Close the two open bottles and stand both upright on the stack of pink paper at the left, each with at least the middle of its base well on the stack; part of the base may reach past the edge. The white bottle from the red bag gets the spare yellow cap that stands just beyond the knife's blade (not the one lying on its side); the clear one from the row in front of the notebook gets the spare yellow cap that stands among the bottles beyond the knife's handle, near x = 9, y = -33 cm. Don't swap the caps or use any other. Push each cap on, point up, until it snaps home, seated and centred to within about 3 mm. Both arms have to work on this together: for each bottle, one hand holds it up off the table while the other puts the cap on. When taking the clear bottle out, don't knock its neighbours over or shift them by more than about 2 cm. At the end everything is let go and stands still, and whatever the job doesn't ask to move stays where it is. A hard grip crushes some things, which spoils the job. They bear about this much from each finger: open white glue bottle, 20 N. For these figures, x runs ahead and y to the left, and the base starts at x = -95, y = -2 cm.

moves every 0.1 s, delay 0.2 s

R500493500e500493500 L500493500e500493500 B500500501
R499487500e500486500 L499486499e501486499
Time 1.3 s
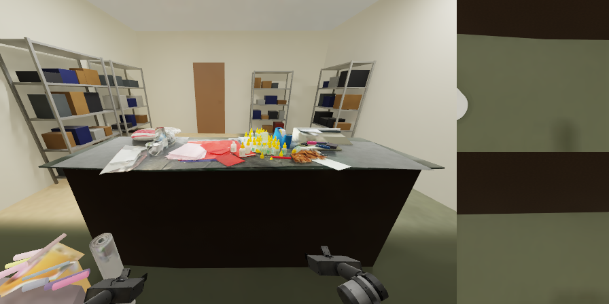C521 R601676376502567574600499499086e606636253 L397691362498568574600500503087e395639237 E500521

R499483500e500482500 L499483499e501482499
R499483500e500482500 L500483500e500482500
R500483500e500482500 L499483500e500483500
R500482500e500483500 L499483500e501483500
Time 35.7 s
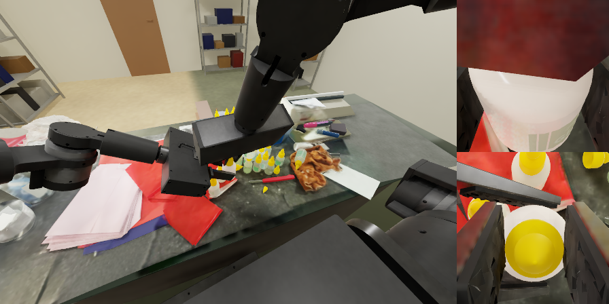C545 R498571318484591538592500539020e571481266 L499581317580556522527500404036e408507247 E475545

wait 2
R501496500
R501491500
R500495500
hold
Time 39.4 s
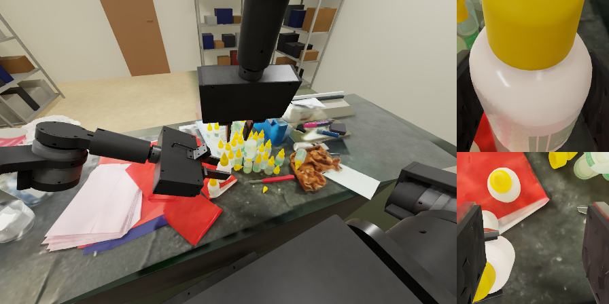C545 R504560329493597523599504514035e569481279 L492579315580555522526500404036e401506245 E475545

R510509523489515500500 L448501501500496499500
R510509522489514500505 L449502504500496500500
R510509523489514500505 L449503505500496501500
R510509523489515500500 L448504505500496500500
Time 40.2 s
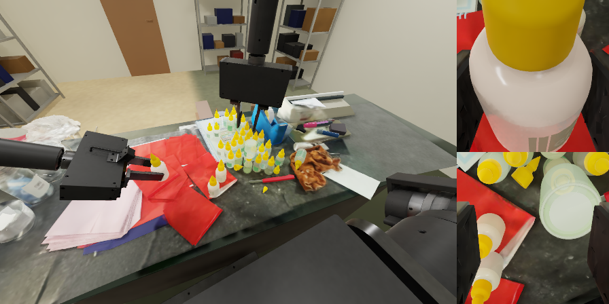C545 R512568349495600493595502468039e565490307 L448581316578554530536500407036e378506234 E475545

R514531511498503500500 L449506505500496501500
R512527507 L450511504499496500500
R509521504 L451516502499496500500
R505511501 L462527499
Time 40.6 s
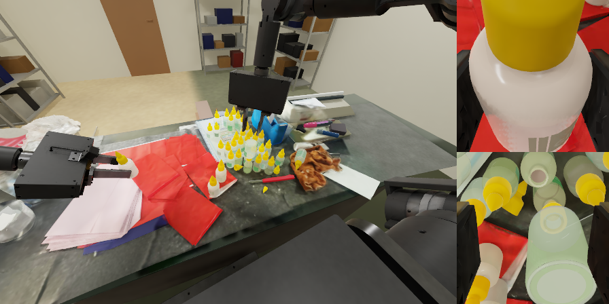C545 R517578354494599487592500460039e566493314 L426582318576554535541500409036e370510231 E475545

R501502500 L471535497
L479537495
L484537495
L489528496
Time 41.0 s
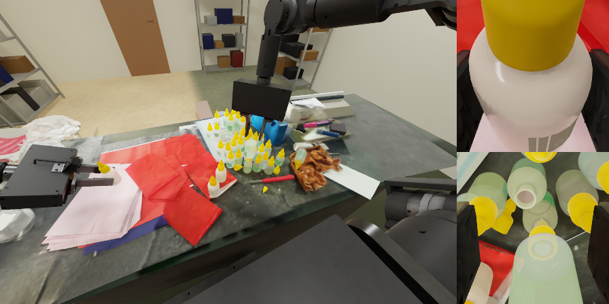C545 R518582354495599487592499460040e567494315 L412594317576554536543501410036e363517232 E475545

L493519497
L497515499
L499514499
L499509499
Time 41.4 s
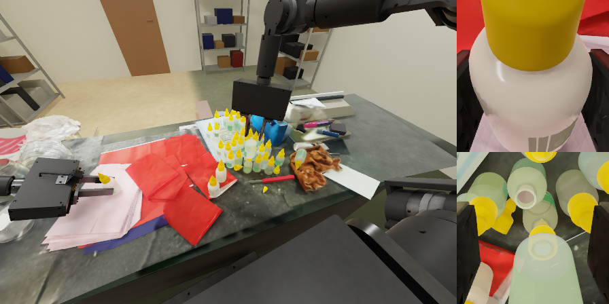C545 R518582354495599487592499460040e567494315 L410602316576554536543500410036e361522233 E475545

L499505499
L499503499
L499504499
L500504499
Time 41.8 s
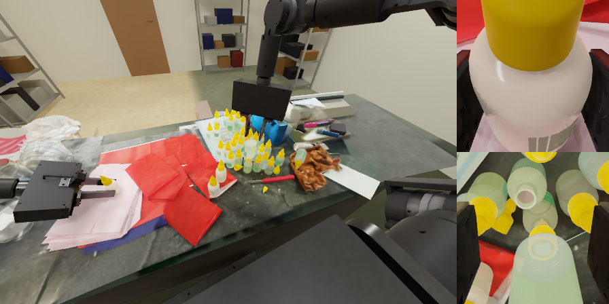C545 R518582354495599487592499460040e567494315 L409604316576554536543500410036e360524234 E475545

L500502499
hold
hold
R498505499500495500495 L500501500500500500514
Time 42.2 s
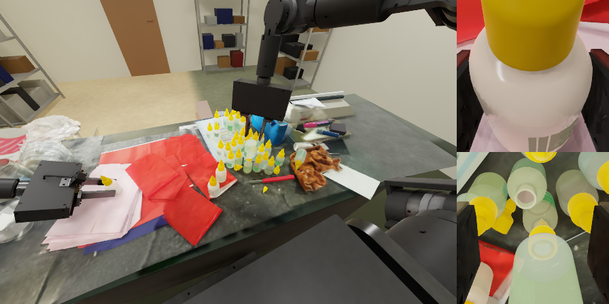C545 R518582354495599487592499460040e567494315 L410604316576554536543500410036e360524233 E475545

R496510498500491500495 L500500500500500500510
R495512498500489500490 L499497499500500500507
R495514498500487500490 L498494500
R496516497500491500494 L495488499
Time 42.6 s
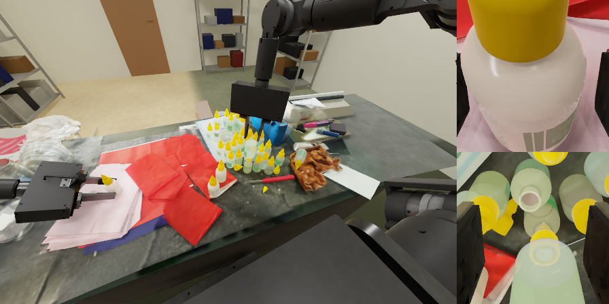C545 R517585354496599487596500471031e566495316 L409604316576555536543500410050e360523233 E475545

R497517497499496500500 L492483497
R499519498 L488472496
R500520497 L485463494
R500516497 L491460489
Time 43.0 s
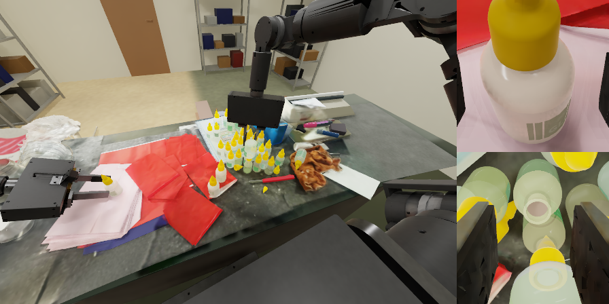C545 R515592353497599486598500479026e565497318 L406597315576555536543500410051e360520230 E475545

R499513498 L498460484
R499512499 L501469486
R500511499 L502478490
R500505499 L501489495
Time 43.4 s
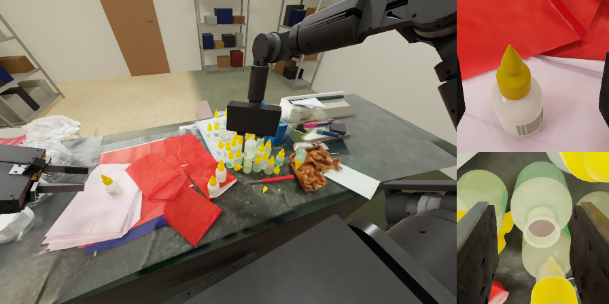C545 R515598352497599486598501480026e564498319 L403581310575555536543501410051e361512223 E475545

L500497499
R503502499
hold
hold
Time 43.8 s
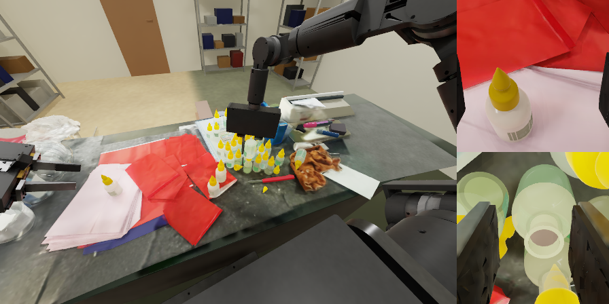C545 R515599352496599486598501480025e564498319 L404578308575555536543501410051e361510220 E475545

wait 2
R502501499
R504501499
R504501500500500499495
R502501500500500499495
R500500500500500500491
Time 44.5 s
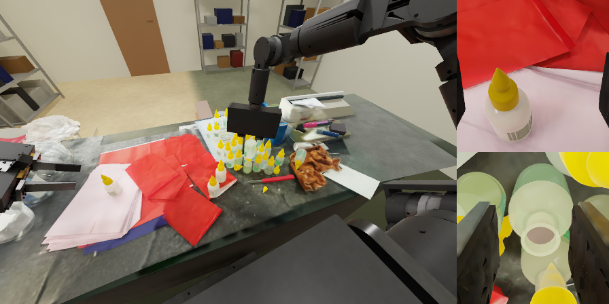C545 R516599351497599486598500480022e565498319 L404578308575555536543501410051e361510220 E475545

R500500500500500500491
R500500500500500500493
R500500500500500500495
R500499500500500500495
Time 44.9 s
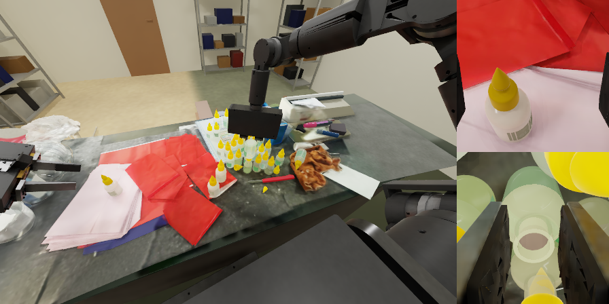C545 R516600351497599486598500480017e565498319 L404578308575555536543501410051e361510220 E475545

R500499500500500500505
hold
R499493500
R499486501
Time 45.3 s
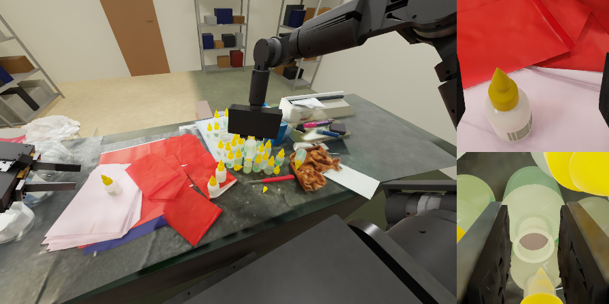C545 R516600351497599486598500480017e565498319 L404578308575555536543501410051e361510220 E475545

R499482502
R498480503
R497474503
R497468502
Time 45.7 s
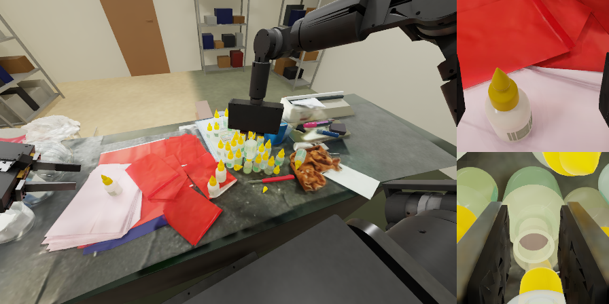C545 R516593352498599485598499480017e565497318 L404578308575555536543501410051e361509220 E475545

R497464502 L513499501
R497462502 L526498501500502500500
R484468495 L538496501500503500500
R470474489 L546495502500503500500
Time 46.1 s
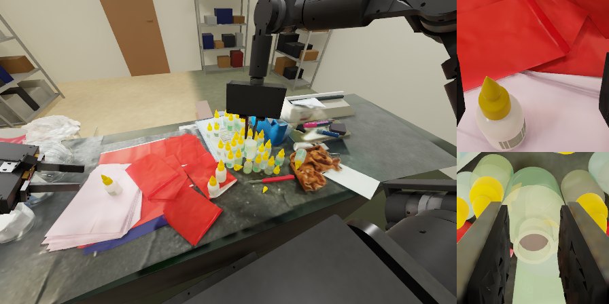C545 R515578353498599485598499480017e562496316 L409578308576555535542500409051e363508221 E475545

R464487477500501500500 L550495502500503500500
R462499468 L551496502500503501500
R479501459501509500500 L550495503500503501500
R497500454501516500500 L551495502500503500500
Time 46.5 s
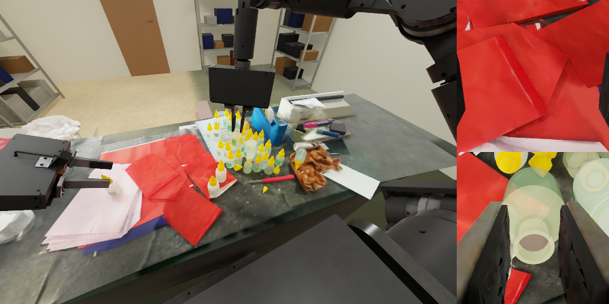C545 R499571341497599486597499475017e557494308 L433576310577555532538500407051e371504225 E475545

R505496454501516500500 L551495502500503500500
R508497455500516500500 L550495502500503500500
R506498466500512500500 L551496502500503500500
R504497476501508500500 L551496502500503500500
